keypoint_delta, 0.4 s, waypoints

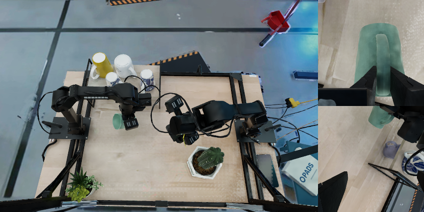R 58 717 253, -47 81 35, -45 -56 69, 80. L -161 886 331, -15 99 -2, 32 3 -95, 11. Camera 1037, 0 92 40, 100 0 0

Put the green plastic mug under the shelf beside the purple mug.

R500500500502503497498497503 L477514476470494561495489541
